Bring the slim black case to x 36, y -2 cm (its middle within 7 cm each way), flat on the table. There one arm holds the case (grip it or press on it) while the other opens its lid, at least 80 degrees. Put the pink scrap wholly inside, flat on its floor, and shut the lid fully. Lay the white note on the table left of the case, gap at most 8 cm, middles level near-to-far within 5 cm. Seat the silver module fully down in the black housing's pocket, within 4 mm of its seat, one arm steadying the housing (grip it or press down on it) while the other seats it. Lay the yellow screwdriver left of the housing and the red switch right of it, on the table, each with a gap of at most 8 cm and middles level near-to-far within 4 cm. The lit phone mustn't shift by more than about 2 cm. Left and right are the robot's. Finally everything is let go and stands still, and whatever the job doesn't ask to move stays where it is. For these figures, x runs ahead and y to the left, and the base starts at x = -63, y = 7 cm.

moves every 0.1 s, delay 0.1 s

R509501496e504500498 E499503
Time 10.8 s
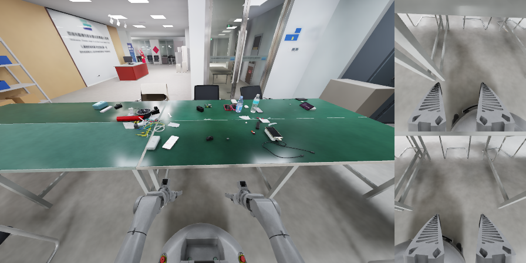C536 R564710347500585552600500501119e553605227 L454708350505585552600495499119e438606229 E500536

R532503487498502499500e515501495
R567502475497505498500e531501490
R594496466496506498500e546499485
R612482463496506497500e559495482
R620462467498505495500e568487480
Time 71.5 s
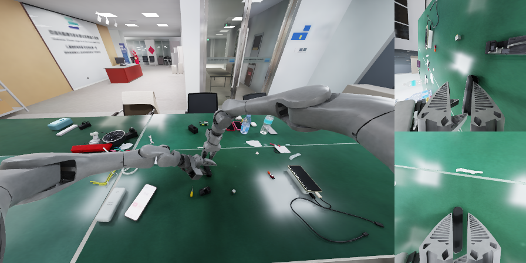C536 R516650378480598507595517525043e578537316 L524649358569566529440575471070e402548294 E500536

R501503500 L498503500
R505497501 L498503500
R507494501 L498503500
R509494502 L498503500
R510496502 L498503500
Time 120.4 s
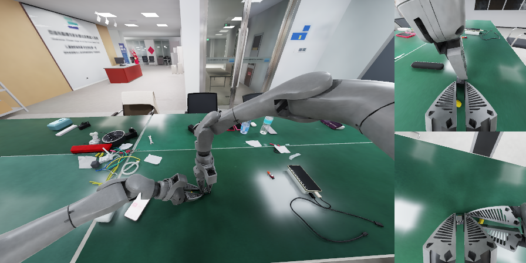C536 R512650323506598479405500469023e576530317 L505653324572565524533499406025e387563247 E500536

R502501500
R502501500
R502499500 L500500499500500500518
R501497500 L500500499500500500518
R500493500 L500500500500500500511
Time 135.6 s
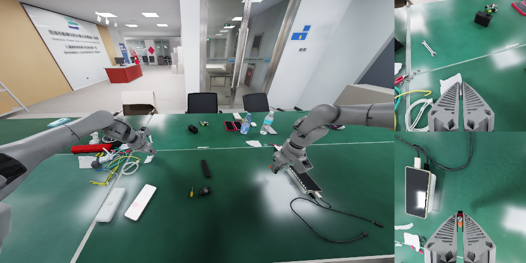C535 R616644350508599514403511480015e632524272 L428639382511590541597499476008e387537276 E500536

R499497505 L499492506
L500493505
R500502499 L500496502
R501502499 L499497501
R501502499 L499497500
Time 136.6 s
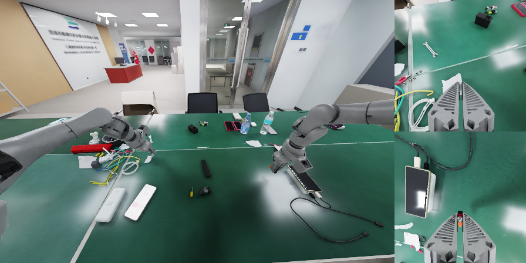C536 R616643351508599514403511480015e631520273 L427636383511590542597499476008e387534277 E500536

L500498501
L501498501
hold
hold
hold
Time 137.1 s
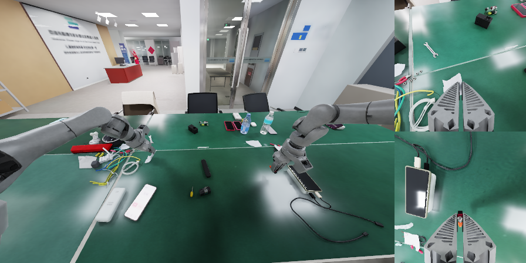C536 R616643350508599514403511480015e631520273 L427636383511590542597499476008e387534277 E500536

hold
L513501500500502500493e503501506
L545503498500508500493e507501515
L582502493500515499493e513500525
L603495488502519498493e517497530
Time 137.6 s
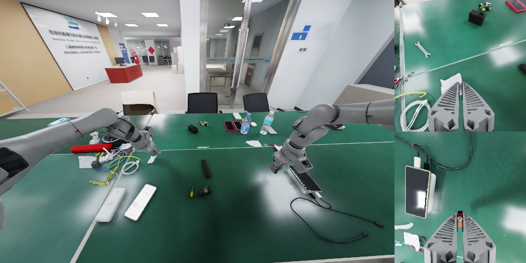C536 R616643350508599514403511480015e631520274 L439638381514591539595499469008e389534280 E500536

L602492481503520499493e518493530
L583491477502517500493e517491526
L553490486502511500493e512492518
L523493498502505499493e505496508
L506496502
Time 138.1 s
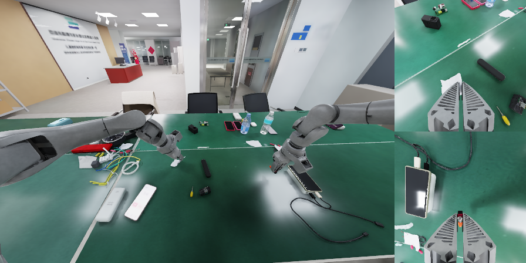C536 R616643350508599514403511480015e631520274 L476638370524591535583499445008e396532292 E500536

hold
hold
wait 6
R490500500499496499490e498499506
R462501499498485498490e493499516
R425504494497471498490e488501528
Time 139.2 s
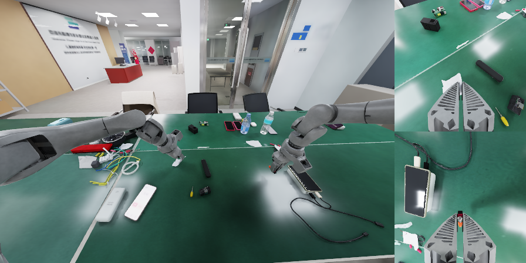C536 R612643351508599514404512475015e630520276 L478636371525590535583499444008e396531292 E500536

R398508481496460497490e481505537
R380510465497454498490e476510542
R376510450498452500490e472515541
R386507441499455502490e472519536
R410503444500464503490e475519528
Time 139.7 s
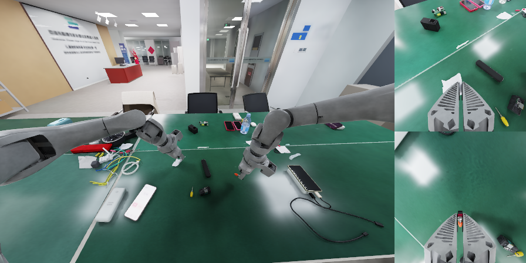C536 R557644338499599516445512417015e620523292 L477637371525590536583499444008e396531292 E500536

R445502460500477503490e484514517
R478502483500490501490e493507507
R494500496
R498499501
R498499501
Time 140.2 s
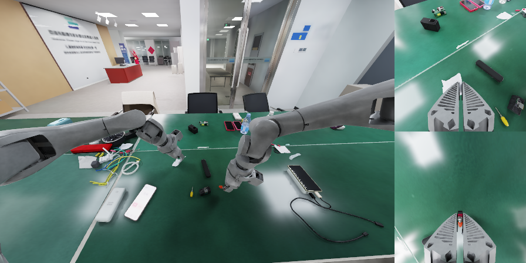C536 R538645325492599514469511406015e614527299 L477637371525590536583499444008e396531292 E500536

R499499502
R499499502
hold
hold
hold
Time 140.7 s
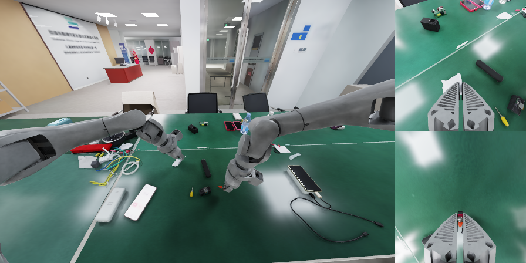C536 R538644325492599515469511406015e614528299 L477637371525590536583499444008e396531292 E500536

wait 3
R500504500500500500506 L503503498500500500506
R500507500 L506505495
R499510500 L509508492
R500512500 L511509490
R501509499 L508507493
R502508499 L508507493
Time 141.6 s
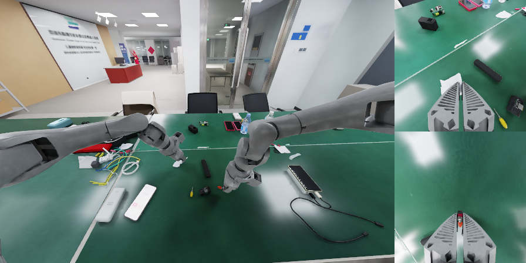C536 R537647325491598515470512405015e613529299 L480639368525590536583500444008e396533292 E500536

R502509500 L510508492
R502508499 L508506493
R502510498 L508506493
R502513499 L510508491
R502510498 L508507492
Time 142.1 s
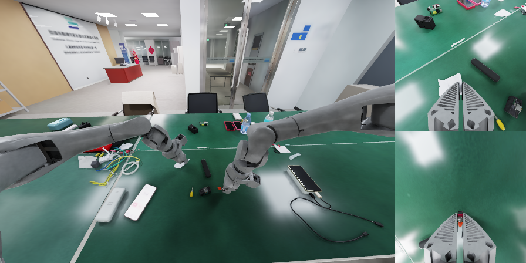C536 R538651326491598515470512405015e613531299 L484641366525590536583500444008e397535293 E500536

R502508497 L508507493
R502509498 L509508492
R501508498 L508506492
R501506498 L508506492
R502506499 L509508492
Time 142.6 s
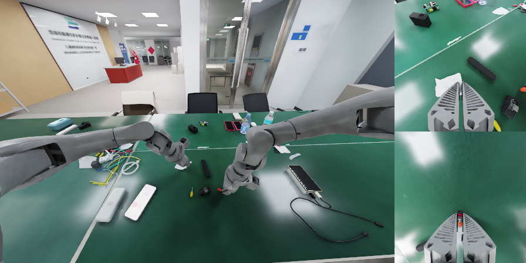C536 R537653326491598515470512405015e613533299 L487644363525590536583500444008e399537294 E500536

R502505499 L508507493
R502505498 L508507492
R502505498 L510508491
R502504498 L508506493
R502503498 L507505493
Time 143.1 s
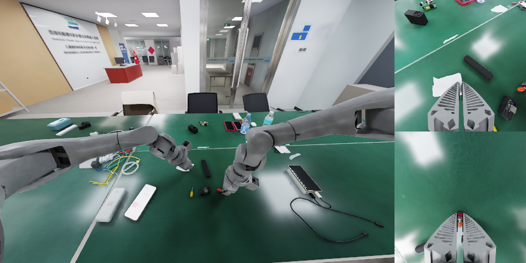C536 R538654326491598515470512405015e613533300 L491647360525590536583500444008e400540295 E500536

R502503498 L507506493
R502503498 L506510494
R502503499 L503513497
R501502500 L500512499
L500510498e503500504
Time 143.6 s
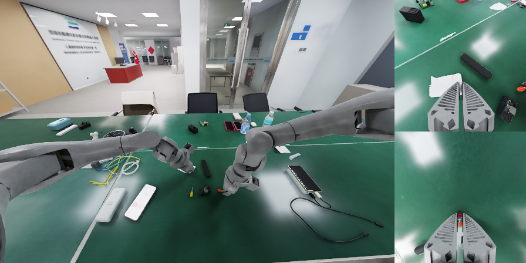C536 R538655325492599515469512406015e613534299 L493650359525590536583499444008e401542295 E500536

L500508499e503499504
L500503505
L500503503
L500503500
R500500500499500500514 L500503499499499500523
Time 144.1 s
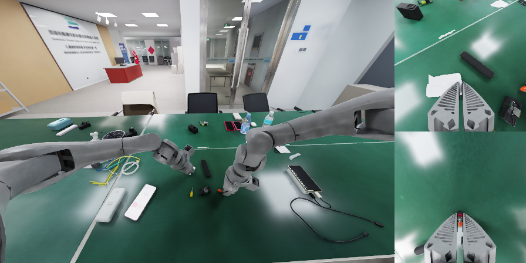C536 R538655325492599515469512406015e613534299 L493653358525590536583499444008e402542296 E500536

R500500500499500500512 L500502499499499500523
R500500501500500500506 L500502499500500500513
hold
hold
hold
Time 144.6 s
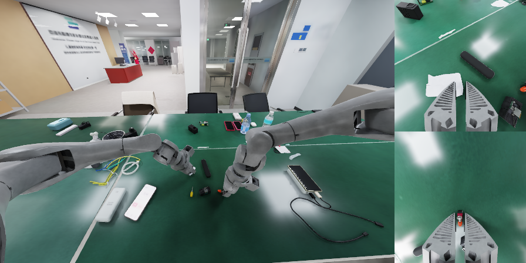C536 R538655325492599514469511405025e613533300 L493653358525590536583499444030e402542296 E500536

hold
R500498501 L500499500
R500496501 L500497500
R500492501 L500492500
R499488500 L500488501
R498484500 L499485502
R498483501 L499484502
R498488502 L499489502
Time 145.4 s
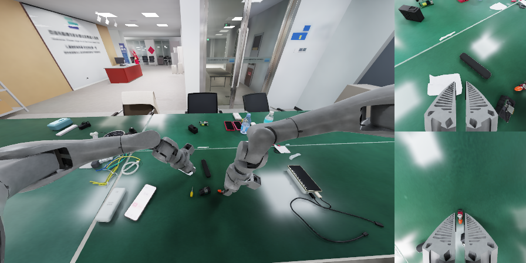C536 R538651325492599514469511405025e613531299 L493649358525590536583499444030e401540296 E500536

R498488502 L499489502
R498486501 L499486501e500487504
R498488502 L499488502e500488504
R499489502 L500487506
R499488501 L500488503
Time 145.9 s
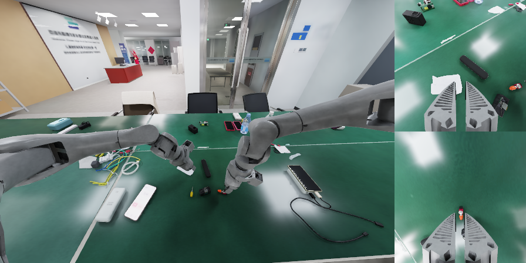C536 R538645325492599514469511405025e614528299 L493644358525590535583499444030e400536296 E500536

R498492501 L500492502
R498496501e499493502 L499496502
R498498501e499494502 L499499501
R498499499
R498500498
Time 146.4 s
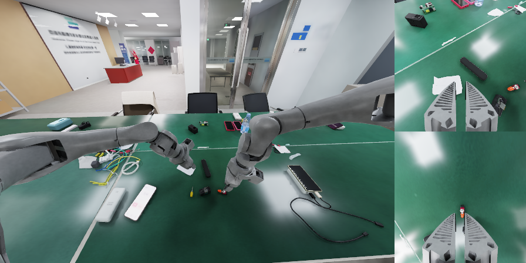C536 R538643326492599515470512405025e614525299 L493641358525590536583499444030e400535296 E500536

R499500498
hold
hold
hold
hold
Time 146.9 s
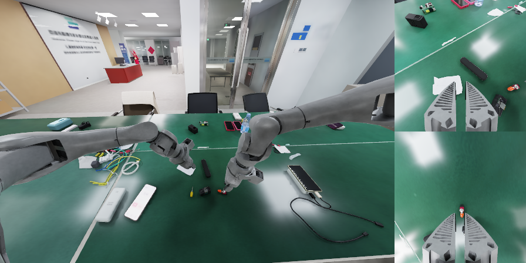C536 R538643325492599514469511405025e614525299 L493641358525590536583499444030e400535296 E500536

hold
hold
hold
hold
hold
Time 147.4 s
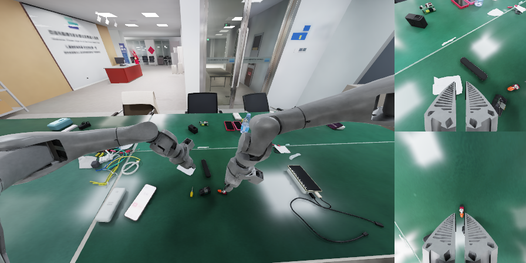C536 R538643325492599514469511405025e614525299 L493641358525590536583499444030e400535296 E500536

hold
hold
hold
hold
hold
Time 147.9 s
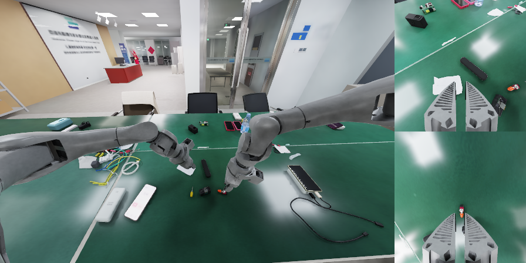C536 R538643325492599514469511405025e614525299 L493641358525590536583499444030e400535296 E500536

done
